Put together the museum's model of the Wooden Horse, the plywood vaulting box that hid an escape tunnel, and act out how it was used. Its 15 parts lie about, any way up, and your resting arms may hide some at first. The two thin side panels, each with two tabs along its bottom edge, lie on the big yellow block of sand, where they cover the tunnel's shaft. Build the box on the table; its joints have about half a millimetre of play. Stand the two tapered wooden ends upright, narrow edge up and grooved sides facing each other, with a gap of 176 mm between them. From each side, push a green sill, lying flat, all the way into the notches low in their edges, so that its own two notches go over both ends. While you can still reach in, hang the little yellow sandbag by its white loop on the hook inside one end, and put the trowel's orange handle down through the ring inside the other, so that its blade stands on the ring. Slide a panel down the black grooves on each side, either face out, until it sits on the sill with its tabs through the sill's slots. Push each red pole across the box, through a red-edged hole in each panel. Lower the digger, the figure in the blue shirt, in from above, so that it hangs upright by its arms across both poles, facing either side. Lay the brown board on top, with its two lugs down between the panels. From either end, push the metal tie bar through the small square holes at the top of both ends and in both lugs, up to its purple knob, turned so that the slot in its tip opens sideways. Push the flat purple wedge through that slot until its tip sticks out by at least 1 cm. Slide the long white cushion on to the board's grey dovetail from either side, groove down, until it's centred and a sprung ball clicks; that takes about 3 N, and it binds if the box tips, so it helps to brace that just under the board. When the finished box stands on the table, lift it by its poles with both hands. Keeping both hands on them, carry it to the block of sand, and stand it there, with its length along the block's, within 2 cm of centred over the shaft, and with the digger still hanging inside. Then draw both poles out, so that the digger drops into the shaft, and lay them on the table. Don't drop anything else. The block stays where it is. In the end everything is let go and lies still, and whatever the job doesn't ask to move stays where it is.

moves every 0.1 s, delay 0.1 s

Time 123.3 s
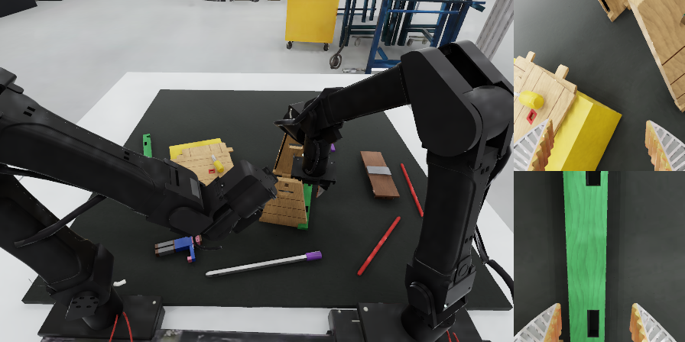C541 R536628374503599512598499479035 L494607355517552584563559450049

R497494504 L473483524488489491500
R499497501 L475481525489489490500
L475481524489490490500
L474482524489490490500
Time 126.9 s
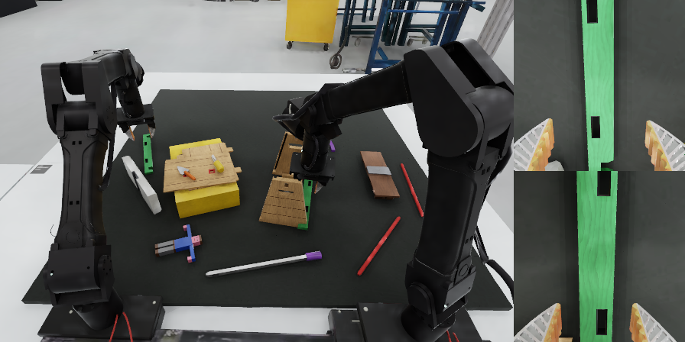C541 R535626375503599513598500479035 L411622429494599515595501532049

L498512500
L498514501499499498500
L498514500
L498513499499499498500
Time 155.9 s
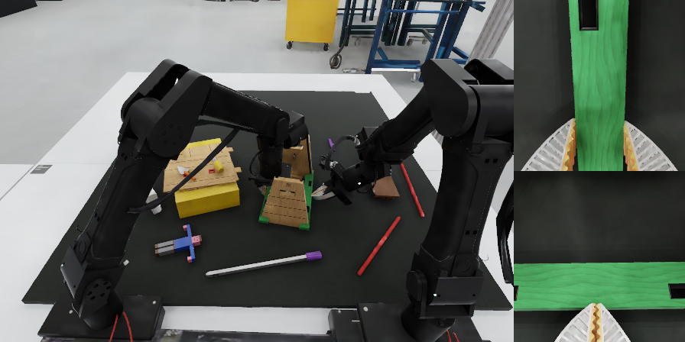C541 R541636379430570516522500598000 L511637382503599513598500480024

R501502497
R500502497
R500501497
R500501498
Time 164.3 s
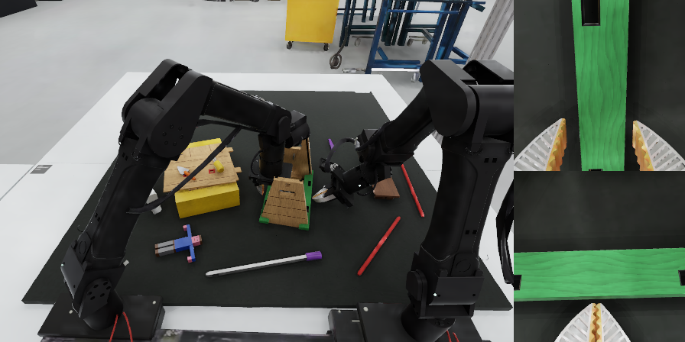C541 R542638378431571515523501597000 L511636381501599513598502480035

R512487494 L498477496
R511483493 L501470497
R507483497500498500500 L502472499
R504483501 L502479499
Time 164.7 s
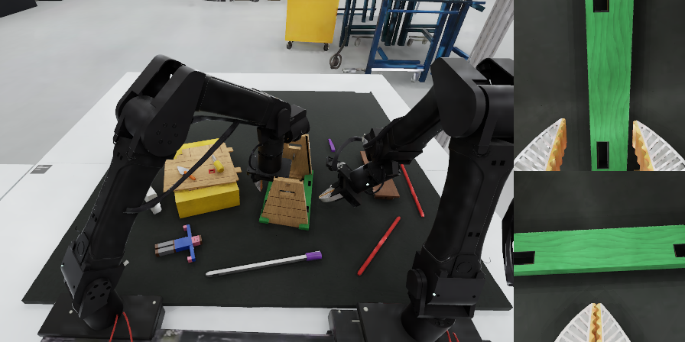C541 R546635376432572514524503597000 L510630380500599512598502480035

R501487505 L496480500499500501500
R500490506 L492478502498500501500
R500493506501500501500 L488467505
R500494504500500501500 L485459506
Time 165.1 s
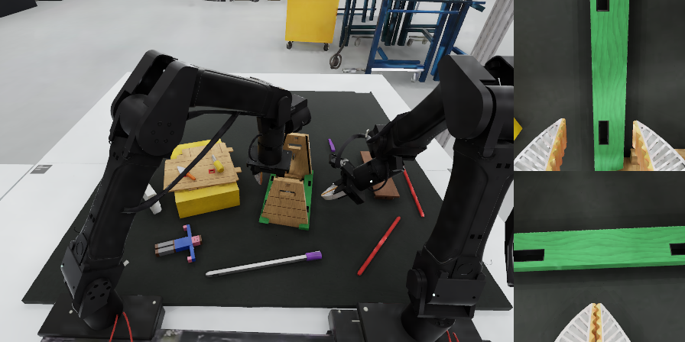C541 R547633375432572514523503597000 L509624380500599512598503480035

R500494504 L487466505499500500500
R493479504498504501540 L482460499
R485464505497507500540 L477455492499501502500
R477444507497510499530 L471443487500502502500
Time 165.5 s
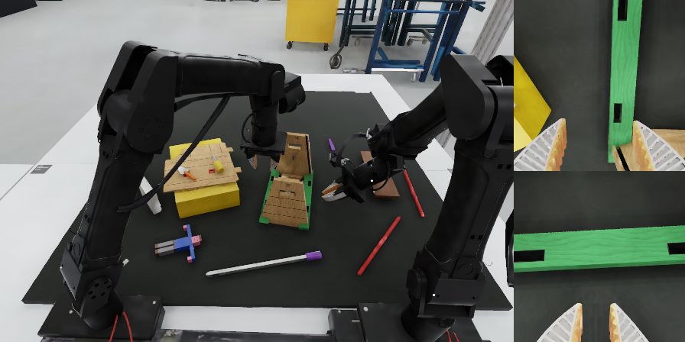C541 R547631375433572515525503597026 L505612381500599513598502483035

R471434508496512499505 L468433487502501500500
R469431511495515499500 L465436486504501499500
R470434513495518499500 L461445484505501500500
R469451514494520499500 L458467482504501501500
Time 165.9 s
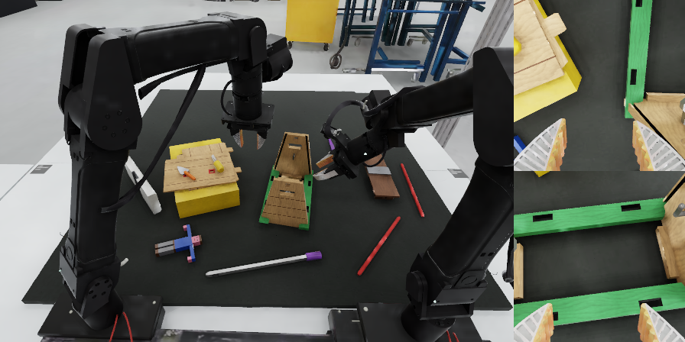C541 R538610378435572524534500594043 L497591378503598517599500484035

R468466515495521499500 L456486481503501502500
R470478516496521499500 L457502481501501503500
R469485518497522498500 L461507484502501502500
R467484523501522499500 L464507487504501501500
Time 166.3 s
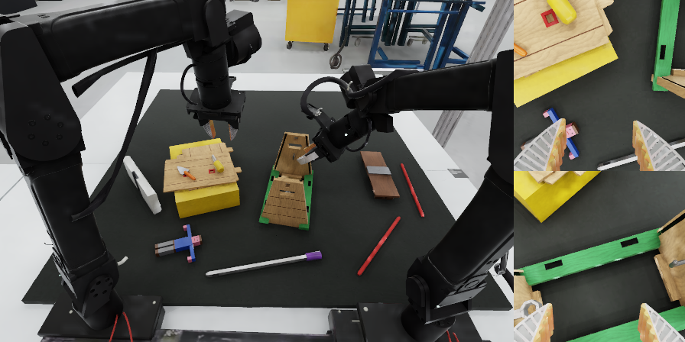C541 R529602379441576528549505587043 L482582370503598521599500486035

R464483527504523499500 L465506488505501500500
R471485526505519500500 L475504495505502499500
R469488527504521500500 L476508496506502499500
R465492528503522499500 L475515496506502499500
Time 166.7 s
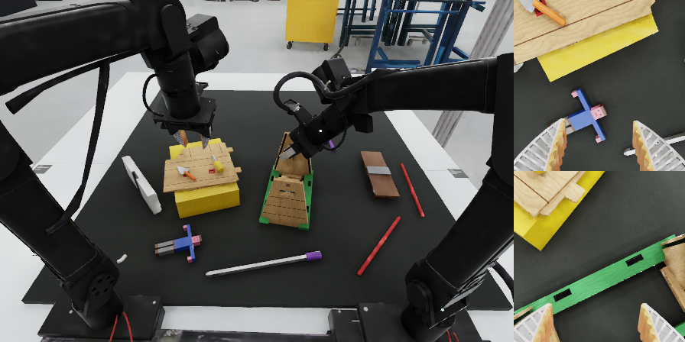C541 R519600380449578536562504578043 L469582363502597524599501487035

R460495527502522499500 L472518493506502499500
R458495526502522499500 L475523496507502498500
R460495526503523499500 L480529500507502498500
R460495525503524499500 L483537501506503498500
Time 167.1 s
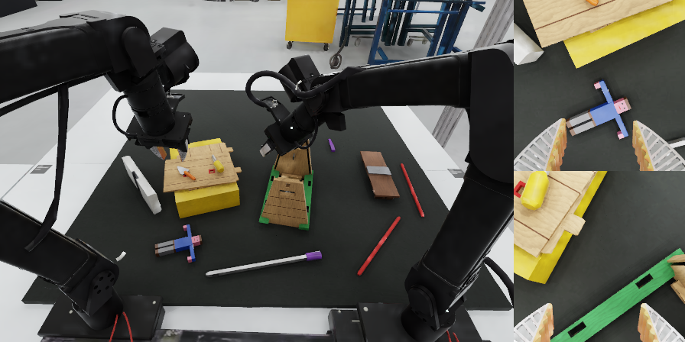C541 R508599383458580542574503567043 L458587357502596528599501489035

R460498520502522499500 L486539503505503498500
R461502516502520499500 L487539503505503498500
R461504513501519499500 L489538503505503497500
R473504510501515499500 L495526506505503497500
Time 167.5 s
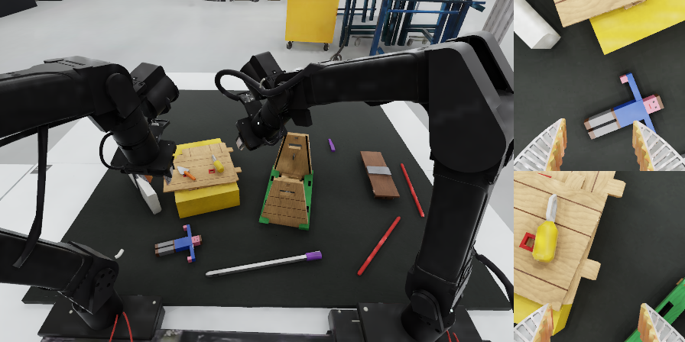C541 R495599387466580549584502555043 L450600353500596529600503491035

R471509504502511499500 L498521505504503497500
R471513498503508499500 L500517504503503497500
R467515497503506500500 L499519501501503498500
R468518500503504500500 L502514502500503498500
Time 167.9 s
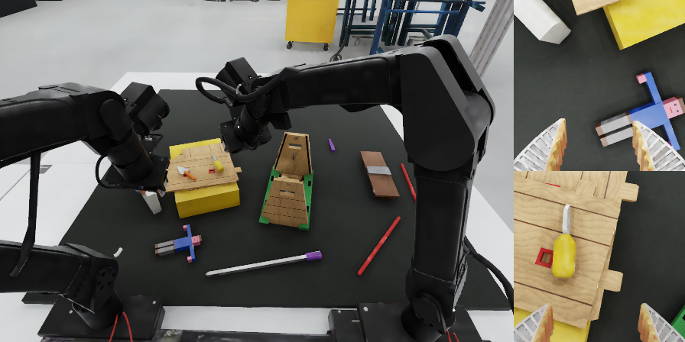C541 R488601385471581551588501548043 L446606351499595531600504492035

R472516507504504501500 L505509506501503497500
R476512512505503502500 L507506507501503497500
R478510516505503503500 L506506506501503497500
R479507517506502503500 L506506505500503497500
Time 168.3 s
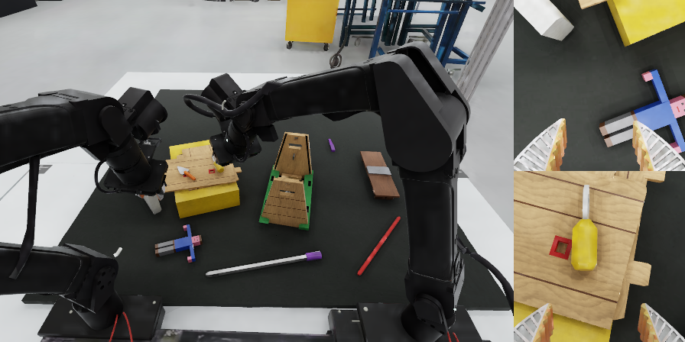C541 R484608383473582550588500547043 L445607351499595531600504491035

R480506517506502503500 L506506505500503497500
R482505517505502502500 L506505504500502497500
R483505517505502502500 L504504503
R484505518505502502500 L503504502
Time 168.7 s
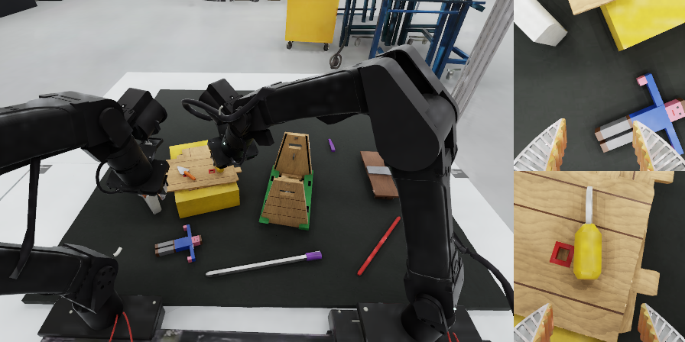C541 R482610385473582550588501547043 L447608352502595532599502490035

R486507517505502502500 L501503501
R487506516505502501500 L500502500
R487504514505502502500
R487501514505501502500
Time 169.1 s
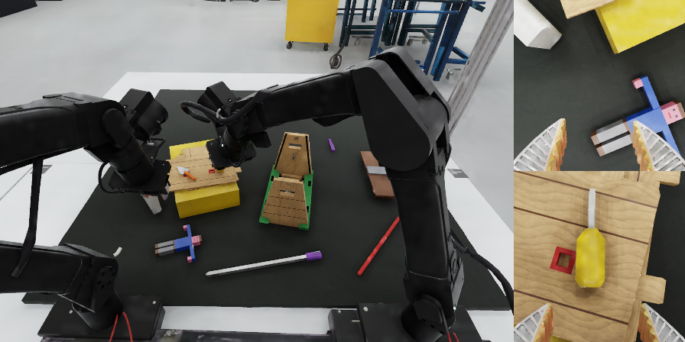C541 R481612385473582550588501547043 L447609352503595532599501489035

R487500514505502502500
R488501513505501501500
R488501513505501501500
R491501510504501501500
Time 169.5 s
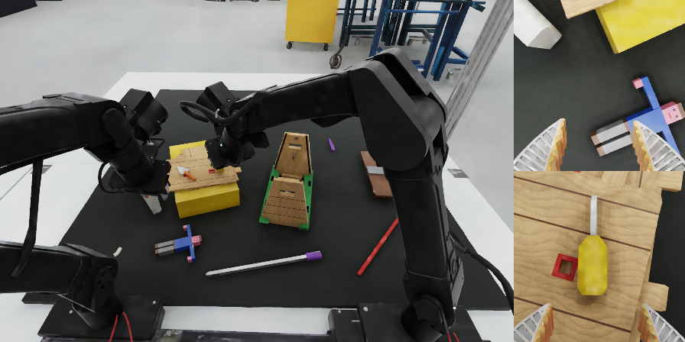C541 R480612387472581551589501547043 L447609352503595532599501489035

R495500507503501501500
R497498504
R498497502
hold
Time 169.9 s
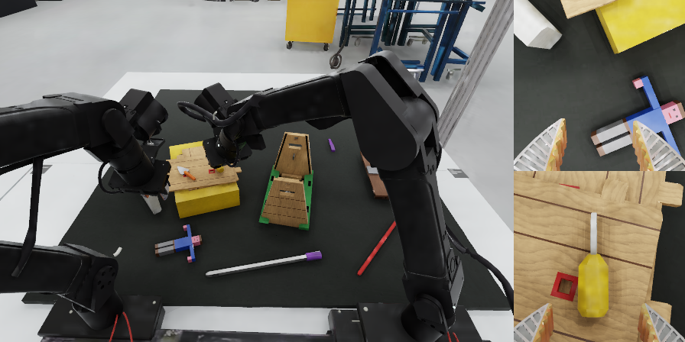C541 R478612389472580554589500546043 L447609352503595532599501489035

hold
R500502498
R500502498
R500502498
R500502499
R500502498
R500502499
hold
R500501499
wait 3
R497504502
R495508506
R493512509
R493512511
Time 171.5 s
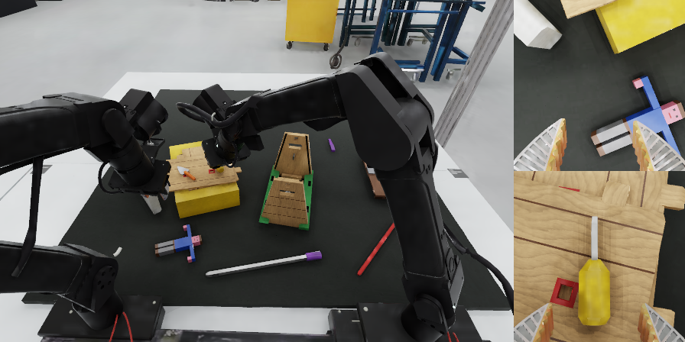C541 R478614390473580554589500545043 L447609352503595532599501489035

R493509512
R495502510502500503500
R496500509502500503500
R496500508
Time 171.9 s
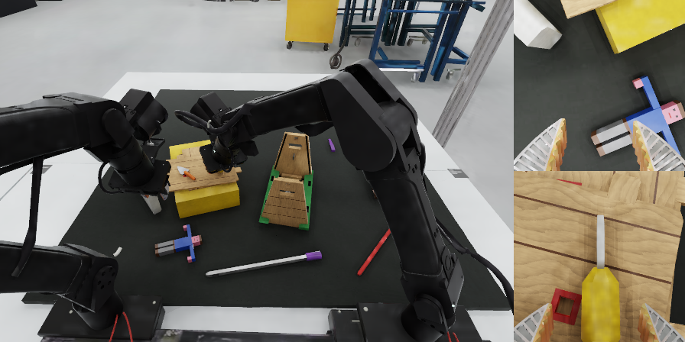C541 R476619392473580553589499545043 L447609352503595532599501489035

R497504508
R497506509
R498503508
R498500509
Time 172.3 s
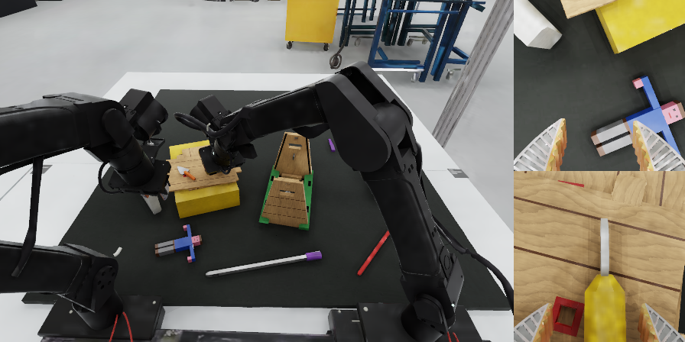C541 R475621392473580554589499545043 L447609352503595532599501489035

R499499509
R499499509
R500499508
R501498507
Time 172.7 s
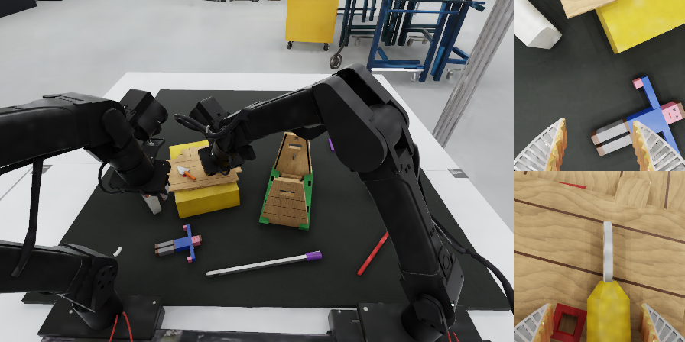C541 R474622393473580554589500545043 L447609352503595532599501489035

R501496507
R501497507
R501497506
R500498503
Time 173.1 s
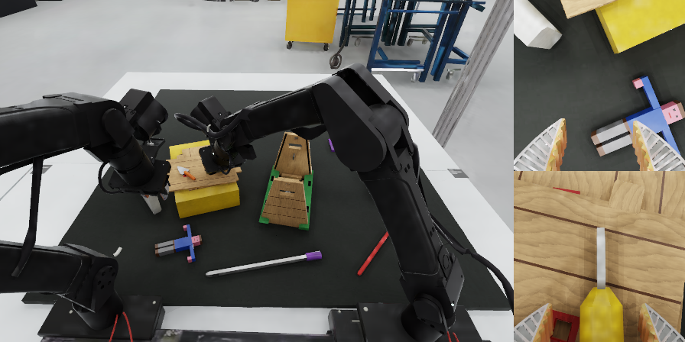C541 R475621394473579555589500545043 L447609352503595532599501489035

hold
R498500498
R498500499
hold
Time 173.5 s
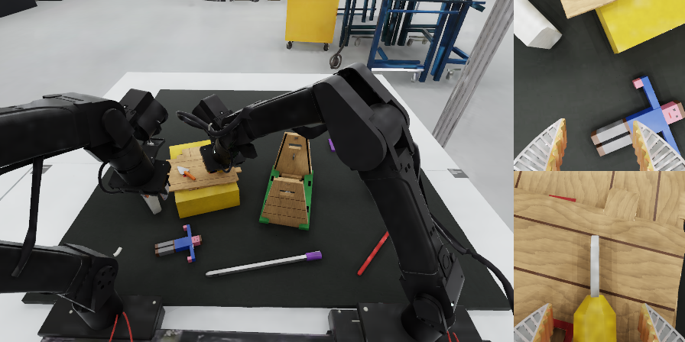C541 R475621395472579555589500545043 L447609352503595532599501489035

hold
hold
R500501498
R500501498
R500501499499500499460
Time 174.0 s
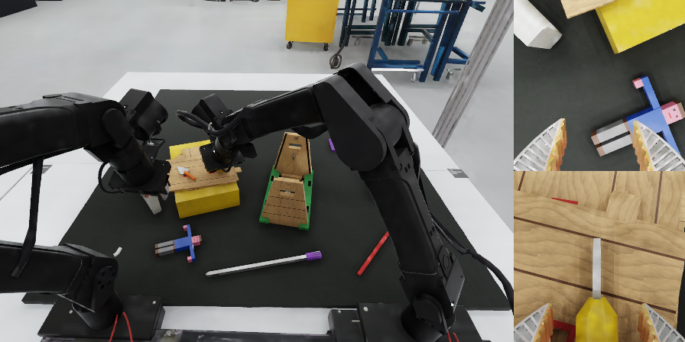C541 R475621395472579555589500545043 L447609352503595532599501489035

R501501499499500499460
R501501499499500499478
R502502498499500499482
R502502498499500499482
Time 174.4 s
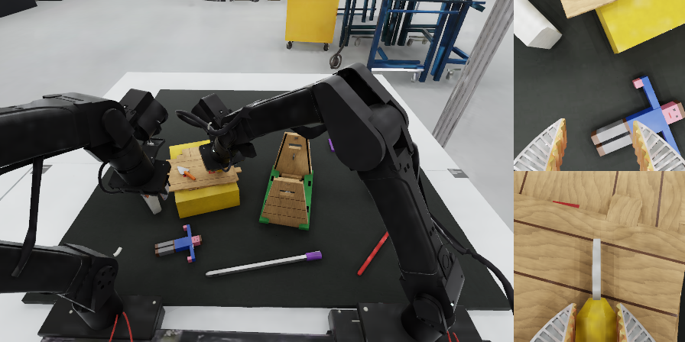C541 R474621396472579555589501545019 L447609352503595532599501489035

R502502498499500499482
R502502498
R502502498
R502501499
R501501499
R501501499
R501501499
R501501499
R501501499
R501501499
hold
R501501499
R501501499
R501501499
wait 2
R503494497499500499490 L500500500500500500509
R504486496498500498490 L500500500500500500509
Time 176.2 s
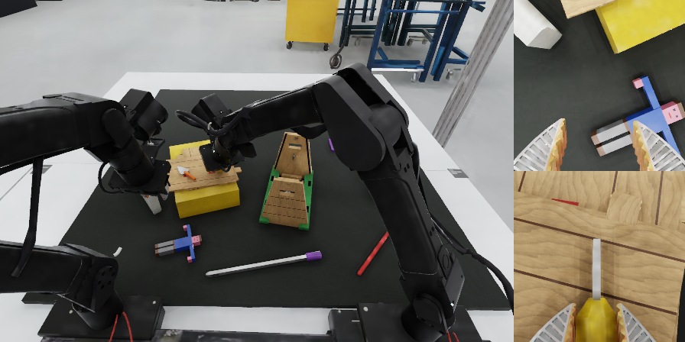C541 R474621395472579555589500545019 L447609352503595532599501489037

R503473497 L501500499500501500505
R501461498 L502501498499501499500
R500449501504498504490 L512491504499503493500
R499440504509495509490 L521481511498505486500
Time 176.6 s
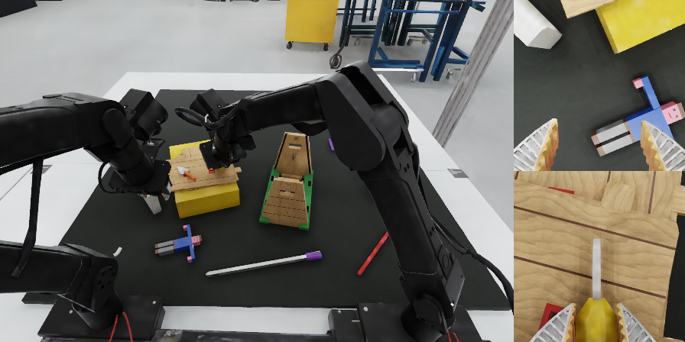C541 R476618394476582551589498545019 L447609352503595532599500489044

R505435502513491513490 L532467520499507479500
R512432501517488517490 L540456527501509473500
R517438502519487518490 L541455526501510473500
R515442504520486519490 L540459522500510474500
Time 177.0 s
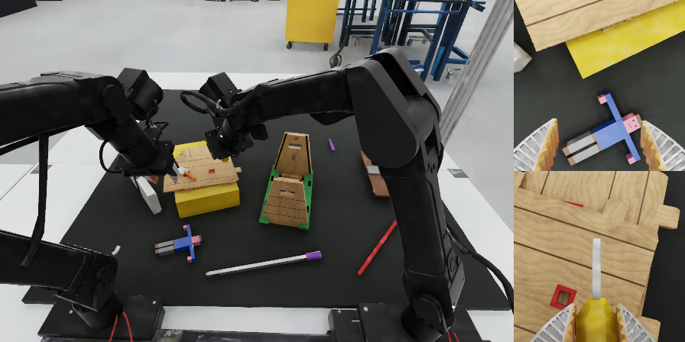C541 R480608391467579552585501552019 L454600359520593531598483487044

R508446504520486518490 L536465517500510477500
R507447502520486518490 L534465516500510477500
R508446501521485518490 L534462517501509477500
R509446500520486517490 L532462518501508478500
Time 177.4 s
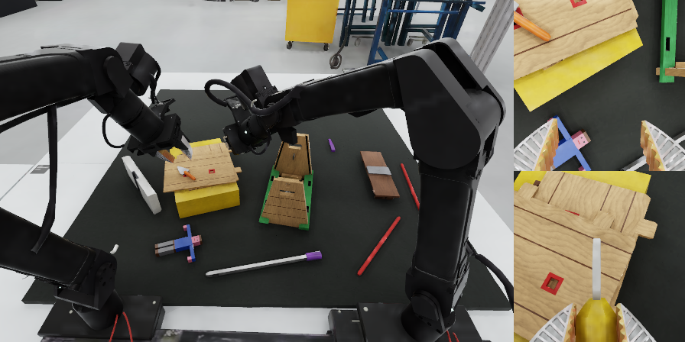C541 R486602390455571554579504561019 L461592365538588528592466483044

R510444500521486518490 L533461518502509478500
R511444498521486518490 L533461518501508477500
R511447497520486517490 L532462518501508477500
R512446496521486517490 L532460519501508477500
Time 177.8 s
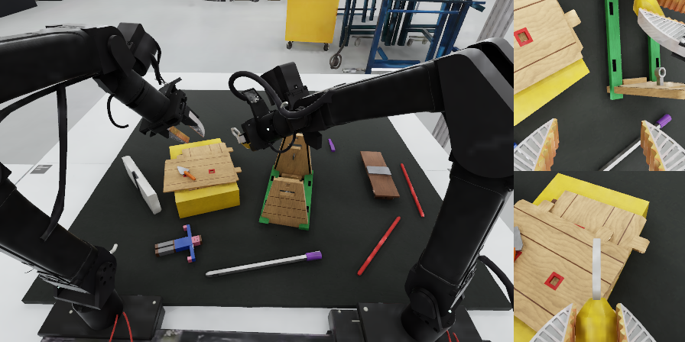C541 R493595389442560554571506570019 L469583372555579526584450478044

R513445495521485517490 L533457520502507476500
R513448493521486516490 L531458520502506477500
R514448493521486516490 L532457521503506476500
R513450491520487515490 L533458522503507477500
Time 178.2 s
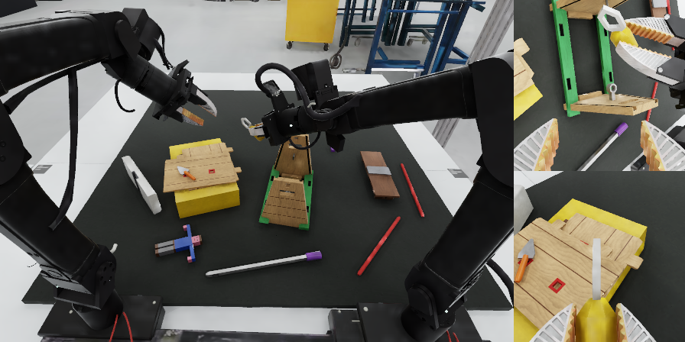C541 R500588388429547553563507578019 L477574378571567522571434474044

R512454492519488513490 L531460522504506478500
R510458493517491511490 L530467519504506482500
R507463494515493509490 L529474515504505485500
R506468494514494508490 L527478513504504488500
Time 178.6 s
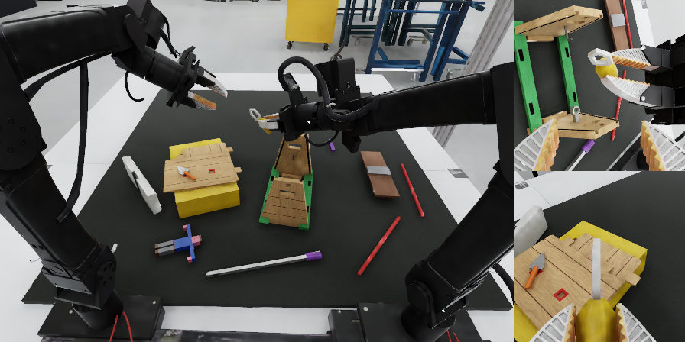C541 R505583387422538550557507582019 L483568384580557521561425473044

R503471495512496507490 L525483509504504490500
R502473496512497506490 L522486507504504492500
R500473496511497505490 L519489506504503494500
R500474497511498505490 L518492505504503495500
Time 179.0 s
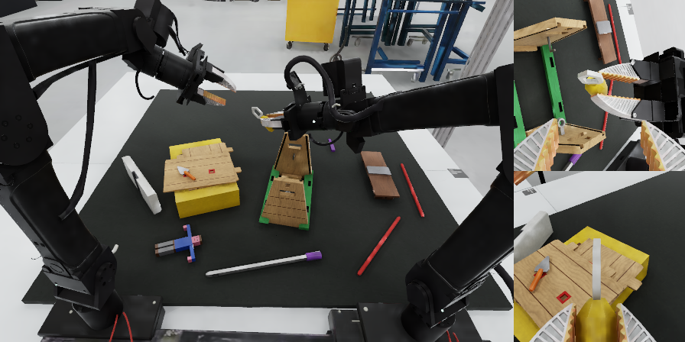C541 R506581387420535549554506584019 L488566387583552520556422473044

R501474497511498505490 L516493504504503495500
R501474498511499505490 L515496503503503496500
R501476499510499504490 L515499502502503497500
R500483500508499503490 L514501502501503497500
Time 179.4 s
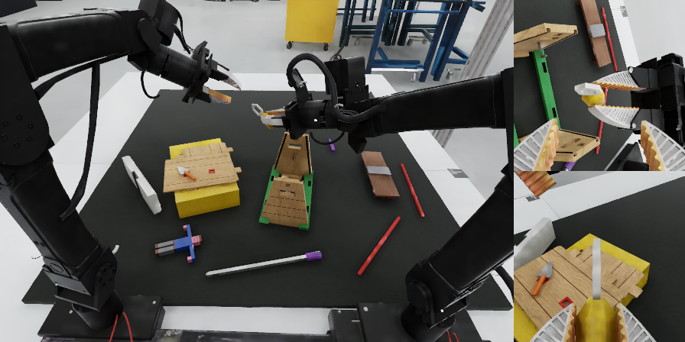C541 R506578386418531549553504585019 L491565387584550520554421471044

R500491501504500502490 L511501502501502497500
R500498501 L508500503501502497500
L507500502501502498500
L507501501501502498500
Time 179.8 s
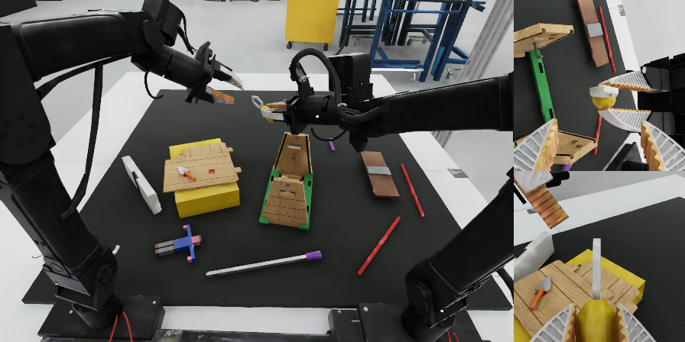C541 R506574386417526550552500585019 L492565387584550520554421470044

L507500501501502498500
L506500501501502498500
L505500500
L503500499
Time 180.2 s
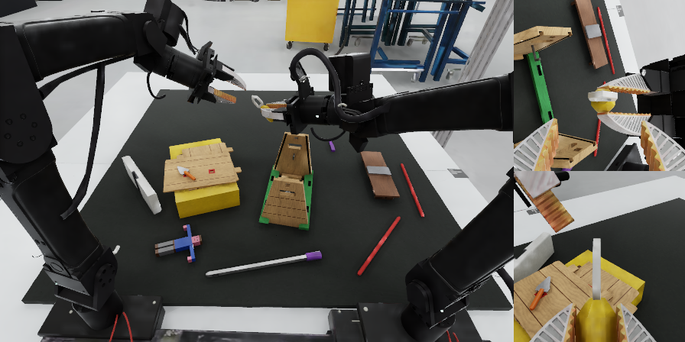C541 R506574386417526550552500585019 L493566388585549520553421469044

L502500498
L501499498
hold
hold
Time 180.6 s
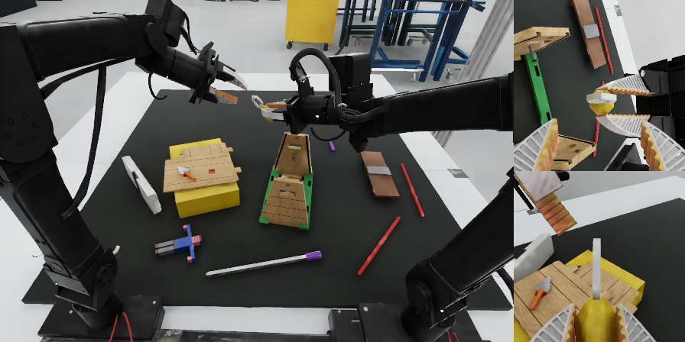C541 R506574386417526550552500585019 L494566388585548519552421469044

hold
hold
L505502502501499499500
L510504505
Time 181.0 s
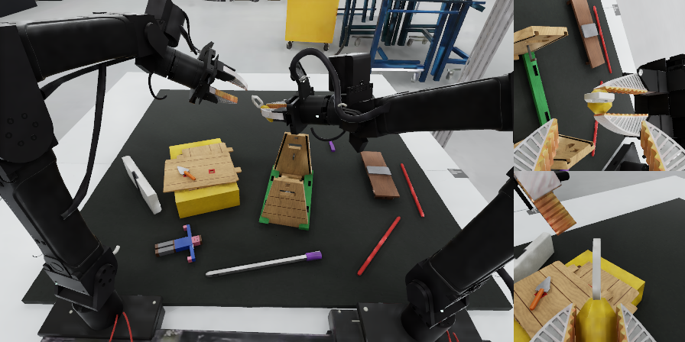C541 R506574386417526550552500585019 L494566388586548519552420469044

L516507506
L517506508
L513507509502497500500
L509507509502496501500
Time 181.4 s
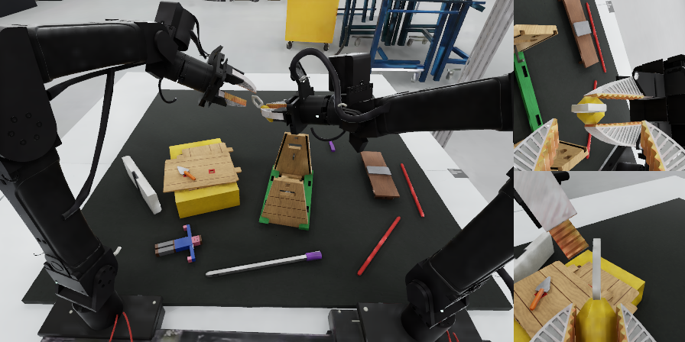C541 R506574386417526550552500585019 L499567387587546516549419468044

L506507510502496502500
L506506510502496502500
L506507510502496502500
L504506509502496502500
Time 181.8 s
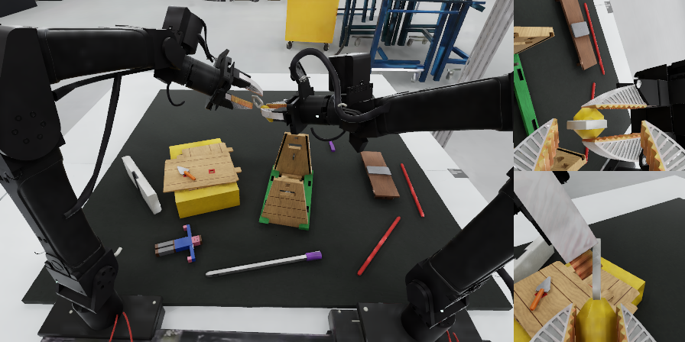C541 R506574386417526550552500585019 L502569388587546516548418468044

L503506508501497502500
L503507507501497503500
L502506507501497503500
L501504506502497503500
